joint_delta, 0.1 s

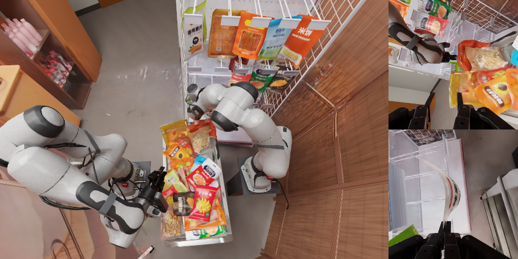R joints 68 40 -29 -121 5 151 142, 462 -118 83, 10 -29 -95, -96 21 -17, 3. L joints -118 -26 -38 -166 39 97 -74, -45 151 360, 84 -41 -35, -45 -17 -88, 35. Camera -244 9 1275, 42 -3 -91, -5 -100 1

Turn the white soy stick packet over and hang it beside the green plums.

R504524496526490469504497 L488502513500504496497499
